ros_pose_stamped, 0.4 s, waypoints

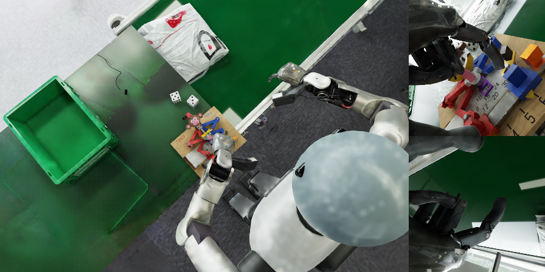R 347 -341 128, 18 17 -97, 98 -1 18, 54, tips 95 90 104, 39 160 136, 15 103 70, -4 109 76, -20 105 68. L 286 9 95, 4 19 -98, -55 83 14, 64, tips 99 -94 97, 42 -167 135, 15 -102 70, -3 -112 70, -17 -107 70. Camera 246 168 1236, 14 -12 -98, -68 -73 -1
right_pose: {position: {x: 0.3473, y: -0.3408, z: 0.1279}, orientation: {x: 0.701, y: 0.702, z: 0.125, w: 0.002}}
right_gripper: {position: 0.0536}
right_thumb: {thumb_x: 0.0955, thumb_y: 0.0901, thumb_z: 0.1044}
right_index: {index_x: 0.0395, index_y: 0.1598, index_z: 0.1363}
right_middle: {middle_x: 0.0149, middle_y: 0.1035, middle_z: 0.0699}
right_ring: {ring_x: -0.0036, ring_y: 0.1090, ring_z: 0.0763}
right_little: {little_x: -0.0196, little_y: 0.1047, little_z: 0.0683}
left_pose: {position: {x: 0.2863, y: 0.0094, z: 0.0952}, orientation: {x: -0.282, y: 0.954, z: 0.089, w: 0.045}}
left_gripper: {position: 0.0644}
left_thumb: {thumb_x: 0.0991, thumb_y: -0.0939, thumb_z: 0.0965}
left_index: {index_x: 0.0416, index_y: -0.1673, index_z: 0.1346}
left_middle: {middle_x: 0.0152, middle_y: -0.1015, middle_z: 0.0699}
left_ring: {ring_x: -0.0027, ring_y: -0.1119, ring_z: 0.0701}
left_little: {little_x: -0.0171, little_y: -0.1069, little_z: 0.0700}

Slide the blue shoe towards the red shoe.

right_pose: {position: {x: 0.3473, y: -0.3408, z: 0.1278}, orientation: {x: 0.701, y: 0.702, z: 0.125, w: 0.002}}
right_gripper: {position: 0.0587}
right_thumb: {thumb_x: 0.0953, thumb_y: 0.0905, thumb_z: 0.1045}
right_index: {index_x: 0.0395, index_y: 0.1591, index_z: 0.1363}
left_pose: {position: {x: 0.2854, y: 0.0028, z: 0.0972}, orientation: {x: -0.254, y: 0.960, z: 0.101, w: 0.061}}
left_gripper: {position: 0.0879}
left_thumb: {thumb_x: 0.1008, thumb_y: -0.0884, thumb_z: 0.0955}
left_index: {index_x: 0.0420, index_y: -0.1787, index_z: 0.1321}
left_middle: {middle_x: 0.0152, middle_y: -0.1015, middle_z: 0.0700}
